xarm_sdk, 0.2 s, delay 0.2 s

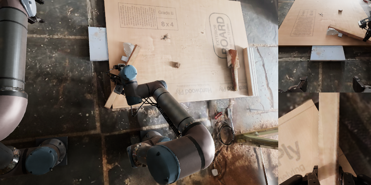R 391 -87 49, 1 -1 -100, 46 89 0, 40. L 672 300 312, 3 -61 -79, -100 -5 0, 88. Camera 181 101 1122, 14 -29 -95, -5 -96 28
right.set_servo_cartesian([391.4, -86.7, 48.6, -179.9, 0.6, 152.4])
right.set_gripper_position(386)
left.set_servo_cartesian([671.9, 299.9, 312.0, 179.8, -37.7, -86.9])
left.set_gripper_position(850)

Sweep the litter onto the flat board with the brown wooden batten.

right.set_servo_cartesian([403.7, -66.4, 48.4, -180.0, 0.2, 162.1])
right.set_gripper_position(0)
left.set_servo_cartesian([672.0, 299.9, 311.9, 179.9, -37.7, -87.0])
